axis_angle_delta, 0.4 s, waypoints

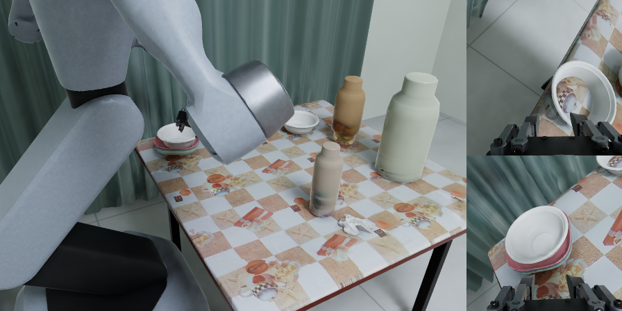R 225 71 126, 9 73 -68, 80 -46 -38, 39. L 423 319 109, 62 -8 -78, 45 -78 44, 38. Camera -108 -840 620, 40 76 -51, 89 -46 0

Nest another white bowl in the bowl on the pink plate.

right position: 0.0 0.0 0.0; rotation: 0.12 -0.85 0.51 0.1; gripper: 4.0
left position: 1.8 0.3 -0.3; rotation: 0.89 0.33 -0.32 0.4; gripper: 3.8
